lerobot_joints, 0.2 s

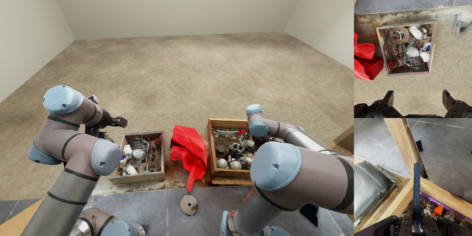R joints 72 -80 111 -105 -117 -44, 423 -420 125, -37 -36 -86, -54 83 -11, 14. L joints 73 -126 111 -102 -81 -16, 375 370 423, 48 1 -88, -3 100 0, 87. Camera -47 60 922, 69 4 -72, 4 -100 -2
{"right_j1.pos": 72.5, "right_j2.pos": -79.7, "right_j3.pos": 111.3, "right_j4.pos": -104.9, "right_j5.pos": -117.3, "right_j6.pos": -43.7, "right_grip.pos": 16, "left_j1.pos": 73.0, "left_j2.pos": -125.8, "left_j3.pos": 111.0, "left_j4.pos": -102.1, "left_j5.pos": -81.2, "left_j6.pos": -15.7, "left_grip.pos": 100}

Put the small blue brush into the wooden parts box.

{"right_j1.pos": 74.6, "right_j2.pos": -80.5, "right_j3.pos": 105.4, "right_j4.pos": -97.3, "right_j5.pos": -116.6, "right_j6.pos": -41.4, "right_grip.pos": 0, "left_j1.pos": 73.0, "left_j2.pos": -125.8, "left_j3.pos": 111.0, "left_j4.pos": -102.1, "left_j5.pos": -81.2, "left_j6.pos": -15.7, "left_grip.pos": 100}
